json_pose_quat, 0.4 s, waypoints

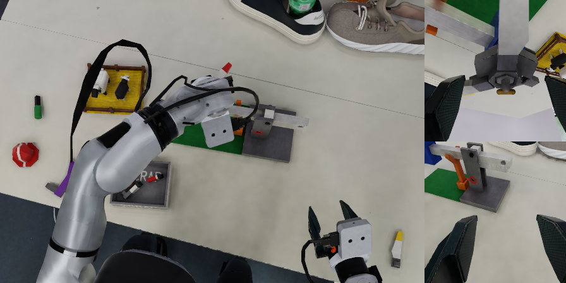R 247 -226 151, 83 43 -36, 46 -89 -1, 54. L 387 50 169, 31 23 -92, -57 82 1, 74. Camera 79 -60 947, 28 8 -96, 27 -96 0
{"right": {"position": [0.247, -0.226, 0.151], "rotation": [0.138, -0.803, -0.190, -0.548], "gripper": 0.054}, "left": {"position": [0.387, 0.050, 0.169], "rotation": [0.187, -0.290, 0.936, 0.064], "gripper": 0.074}}

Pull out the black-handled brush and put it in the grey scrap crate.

{"right": {"rotation": [0.139, -0.803, -0.191, -0.548]}, "left": {"position": [0.375, 0.063, 0.216], "rotation": [0.205, -0.305, 0.930, 0.002], "gripper": 0.035}}
